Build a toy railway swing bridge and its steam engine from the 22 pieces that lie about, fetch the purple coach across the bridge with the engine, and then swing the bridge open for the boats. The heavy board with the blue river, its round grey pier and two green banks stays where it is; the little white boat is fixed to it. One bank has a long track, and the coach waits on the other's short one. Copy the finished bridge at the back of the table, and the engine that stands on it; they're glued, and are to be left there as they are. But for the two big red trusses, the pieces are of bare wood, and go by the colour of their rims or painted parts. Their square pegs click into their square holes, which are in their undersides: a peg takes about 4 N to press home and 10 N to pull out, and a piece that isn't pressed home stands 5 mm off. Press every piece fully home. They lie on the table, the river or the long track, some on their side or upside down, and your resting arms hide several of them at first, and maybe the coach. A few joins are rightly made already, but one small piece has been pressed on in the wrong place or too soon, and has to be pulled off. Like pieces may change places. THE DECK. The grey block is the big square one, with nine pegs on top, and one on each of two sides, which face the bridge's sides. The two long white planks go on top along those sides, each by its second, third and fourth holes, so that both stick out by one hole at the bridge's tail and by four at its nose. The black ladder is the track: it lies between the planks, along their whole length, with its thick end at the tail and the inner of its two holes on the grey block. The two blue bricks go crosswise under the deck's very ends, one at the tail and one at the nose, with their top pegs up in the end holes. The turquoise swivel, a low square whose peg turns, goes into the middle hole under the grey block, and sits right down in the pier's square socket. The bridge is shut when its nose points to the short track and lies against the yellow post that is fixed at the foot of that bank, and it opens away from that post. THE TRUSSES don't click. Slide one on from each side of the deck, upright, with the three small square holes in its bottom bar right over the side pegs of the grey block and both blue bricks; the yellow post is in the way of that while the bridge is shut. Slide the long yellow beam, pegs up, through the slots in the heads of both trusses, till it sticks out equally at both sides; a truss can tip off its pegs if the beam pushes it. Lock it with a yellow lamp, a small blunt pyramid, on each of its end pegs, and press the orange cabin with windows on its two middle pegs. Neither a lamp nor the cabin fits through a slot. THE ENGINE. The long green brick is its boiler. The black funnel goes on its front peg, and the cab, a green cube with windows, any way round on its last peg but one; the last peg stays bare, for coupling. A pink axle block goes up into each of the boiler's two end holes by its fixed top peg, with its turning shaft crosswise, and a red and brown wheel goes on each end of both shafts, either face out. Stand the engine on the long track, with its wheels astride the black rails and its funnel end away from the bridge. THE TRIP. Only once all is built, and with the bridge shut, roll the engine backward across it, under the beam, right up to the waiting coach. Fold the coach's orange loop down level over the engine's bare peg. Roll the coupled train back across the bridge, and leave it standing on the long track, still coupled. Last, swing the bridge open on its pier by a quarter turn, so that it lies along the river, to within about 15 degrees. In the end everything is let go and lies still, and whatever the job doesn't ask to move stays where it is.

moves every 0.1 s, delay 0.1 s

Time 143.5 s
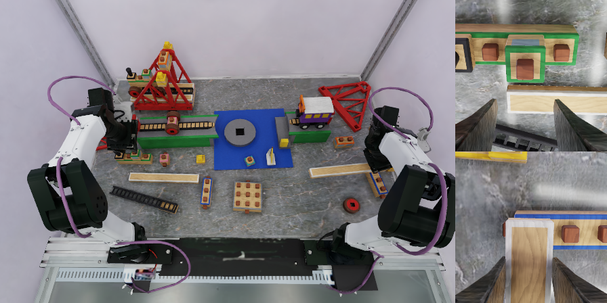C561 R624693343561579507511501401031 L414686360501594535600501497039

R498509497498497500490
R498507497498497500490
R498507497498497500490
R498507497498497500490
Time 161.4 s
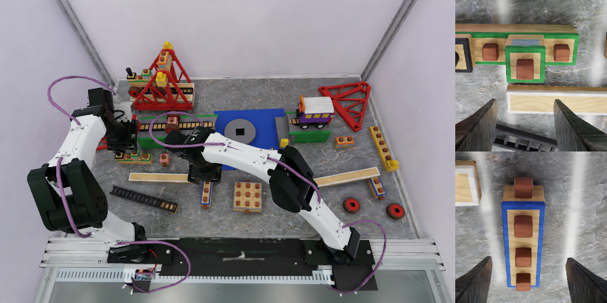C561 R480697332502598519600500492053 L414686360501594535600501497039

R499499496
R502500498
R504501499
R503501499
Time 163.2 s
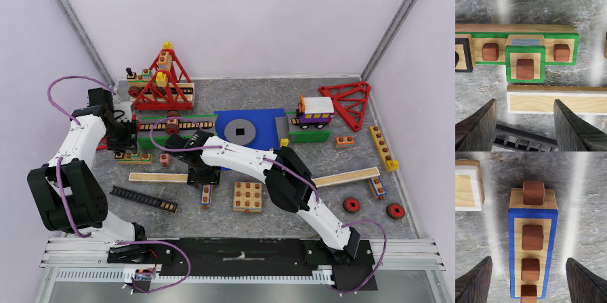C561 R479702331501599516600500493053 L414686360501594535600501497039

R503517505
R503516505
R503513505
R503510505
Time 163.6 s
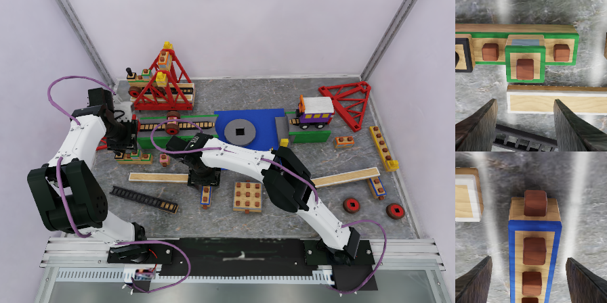C561 R479705331501599516600501493053 L414686360501594535600501497039

R504508505
R504507504
R505507504
R504505504
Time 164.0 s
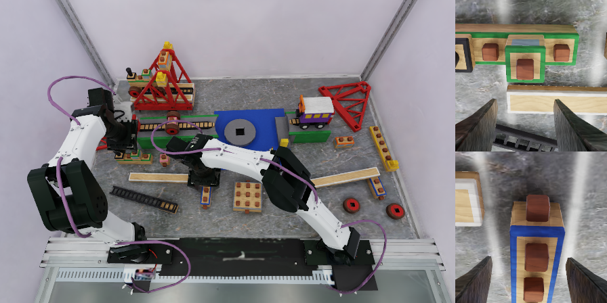C561 R479706331500599517600501494053 L414686360501594535600501497039

R503503504
R501501504
R501500502
hold
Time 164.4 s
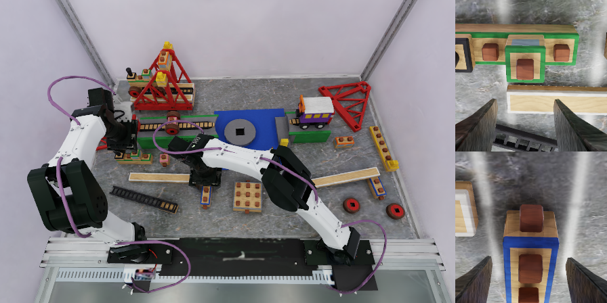C561 R479707332501599516600500493053 L414686360501594535600501497039

hold
R501500500500501499465
R501500500500501499465
R500500500500501500475
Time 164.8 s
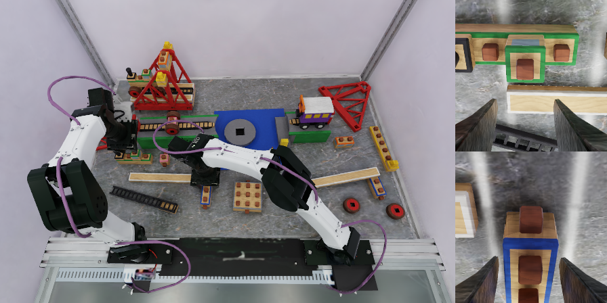C561 R479707332501599517600500493037 L414686360501594535600501497039

R500500500500501500487
R500500500500501500487
R500500500500501500487
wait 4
R502484500500499500490
R503468501
R518456507498491498490
R532449514497484498490
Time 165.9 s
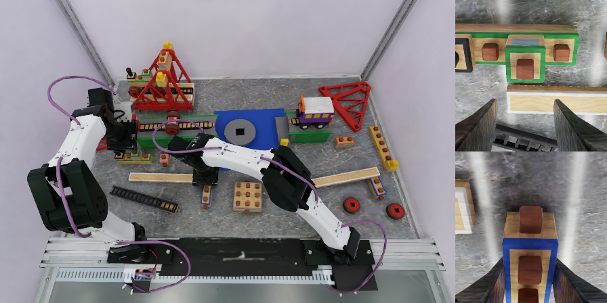C561 R480705332502599516600499493031 L414686360501594535600501497039

R544453516496479497490
R548453514495477498490
R542453508495477500490
R539456503495475501490
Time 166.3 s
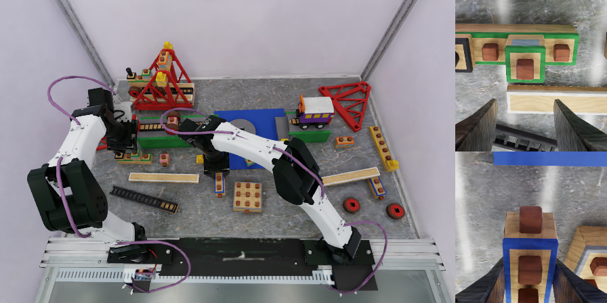C561 R492697340506599514600493506031 L414686360501594535600501497039

R539461502494475502490
R539465502493475502490
R539465504494476503490
R540465506494476503490
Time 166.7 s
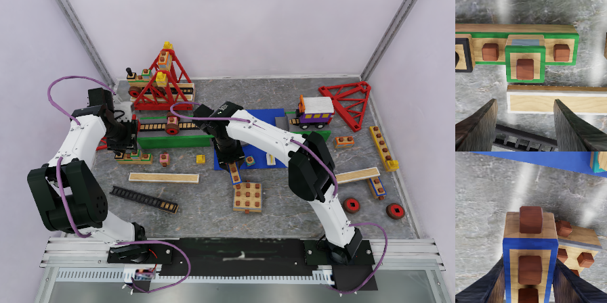C561 R504690343506599510597491525031 L414686360501594535600501497039

R540466505495476504490
R540466505495475505490
R541467504495475505490
R540468504496476506490
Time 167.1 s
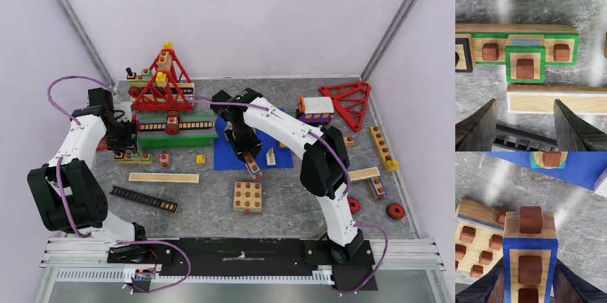C561 R517685348505600506591492541031 L414686360501594535600501497039

R540470504496476506490
R540471504496476506490
R539472505497476507490
R540473505497476507490
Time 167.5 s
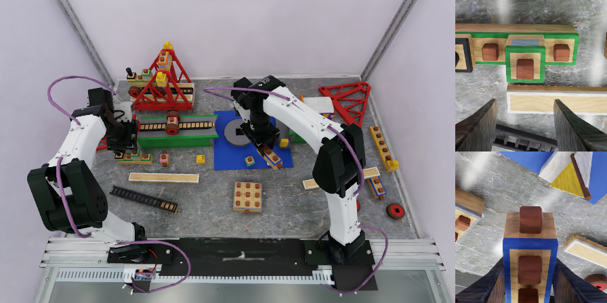C561 R531680353504600503582495556031 L414686360501594535600501497039

R540474504498475507490
R539475504498476508490
R540476503498476508490
R539478503499476508490
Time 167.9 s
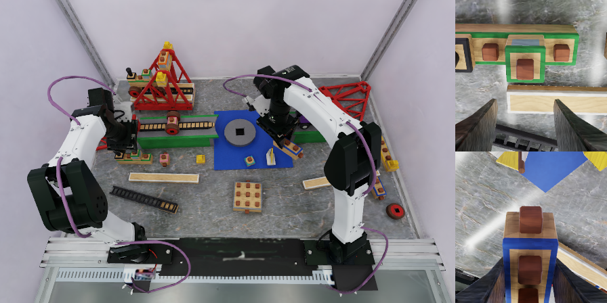C561 R545676358502600501572498569031 L414686360501594535600501497039

R539479502499476508490
R538480502500476509490
R538481501501476509490
R537482501501476509490
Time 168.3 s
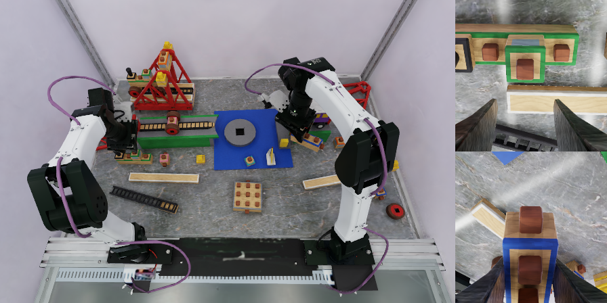C561 R560673361499600499560502580031 L414686360501594535600501497039

R537485500502476509490
R536487500502476509490
R536488500503476510490
R536491500504476510490
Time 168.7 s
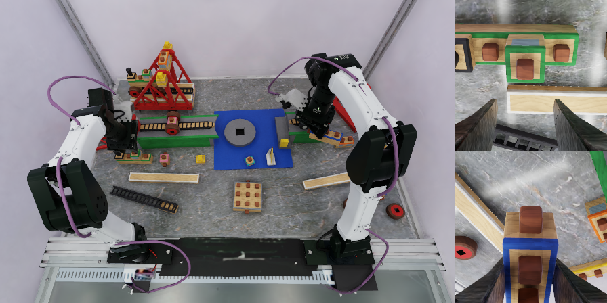C561 R575673363496600497546504589031 L414686360501594535600501497039

R535494499505476510490
R533497498505476510490
R529502499507477510490
R526508499508477509490
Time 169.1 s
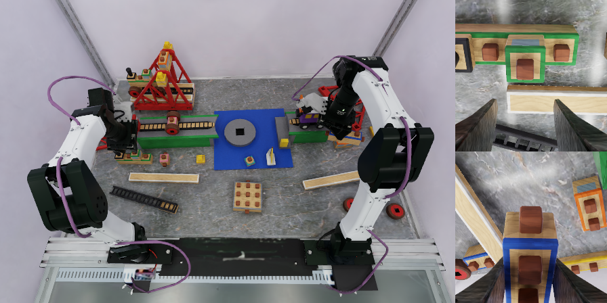C561 R590675363492600494531508595031 L414686360501594535600501497039

R524512499509478509490
R516517498510480508490
R509522497511483508490
R503526496511485507490
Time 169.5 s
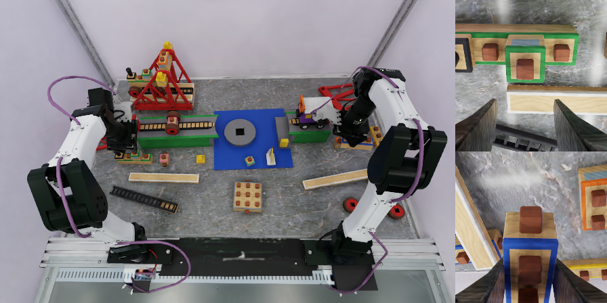C561 R601683359489599493517509598031 L414686360501594535600501497039

R499526499511488507490
R498522503512490506490
R497518505512492506490
R496512506511493505490
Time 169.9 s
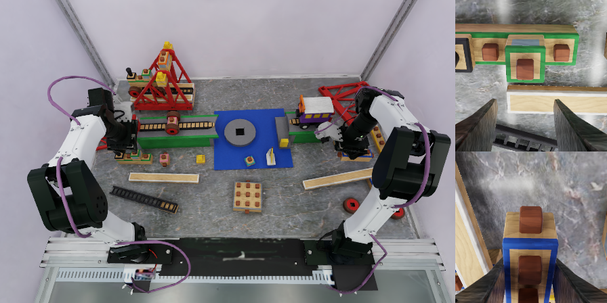C561 R603695354487599492508509599031 L414686360501594535600501497039

R495507507511495505490
R494504508510496505490
R493502508509496505490
R492499508508497505490
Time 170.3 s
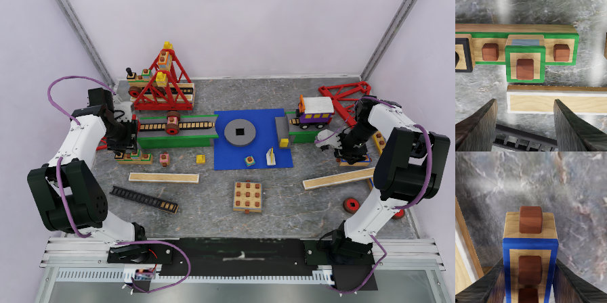C561 R604701353487599494505506600031 L414686360501594535600501497039

R492499508508497505490
R491500506507497506490
R491501505506497506490
R491500505506498506490
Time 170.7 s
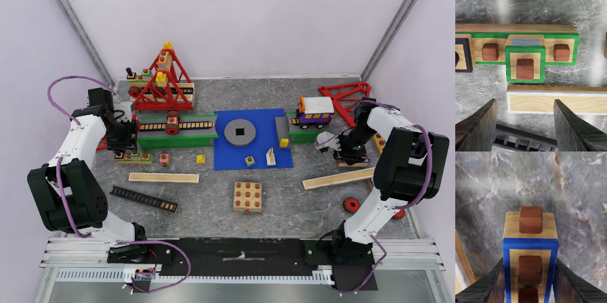C561 R605704353487599496504504600031 L414686360501594535600501497039

R491498506505498505490
R491496505505498505490
R491495505504498505490
R491495504504498506490
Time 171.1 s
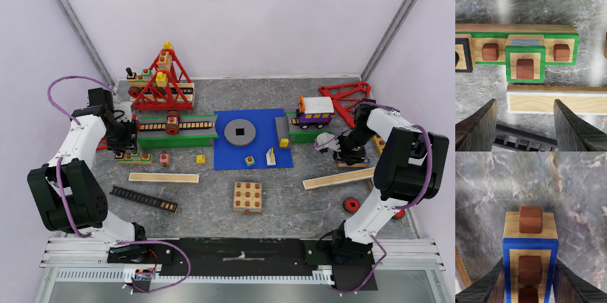C561 R605705354487599498504503600031 L414686360501594535600501497039

R491495503504498506490
R492495503504498505490
R494495502503499503490
R497495502503499502490
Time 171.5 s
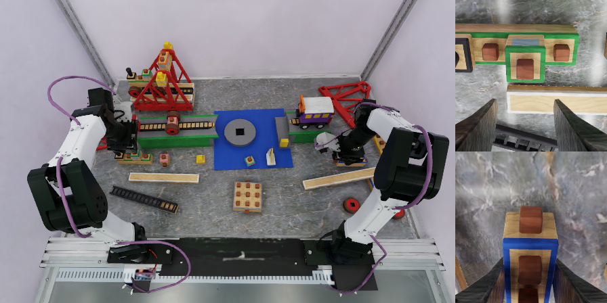C561 R603705354483599499503502600031 L414686360501594535600501497039

R499496502
R500498501
hold
hold
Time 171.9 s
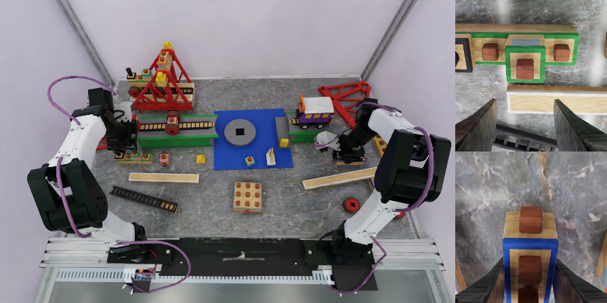C561 R602703355482598501502499600031 L414686360501594535600501497039

hold
R500504499
R500507498499500500490
R499509498
R500509500499500501490
R500509501
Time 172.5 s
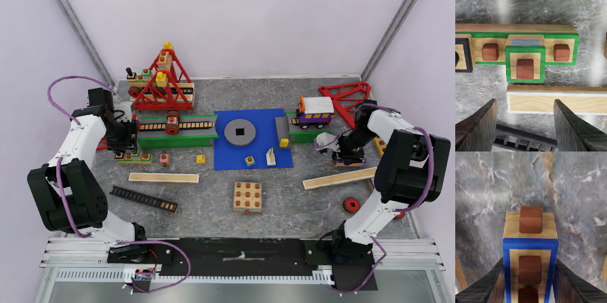C561 R602705354481598500502500600031 L414686360501594535600501497039

R500510501
R499511500
R499511499
R499510499
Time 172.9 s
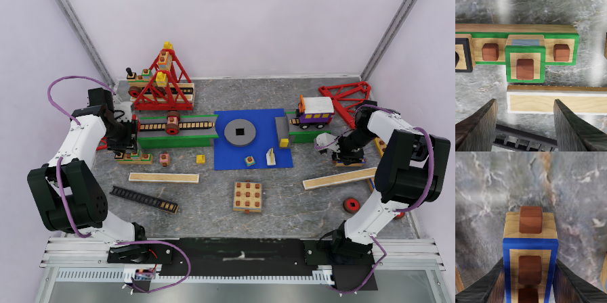C561 R602705355481598502502499600031 L414686360501594535600501497039

R499509499
R499509499497500501490
R499509498497500501490
R499508498497500501490
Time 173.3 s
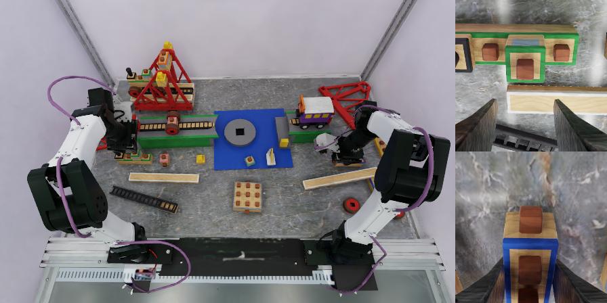C561 R602706355481598501502499600031 L414686360501594535600501497039

R499505499
R500503499
R500503500
R500503500
R500501501500500500508
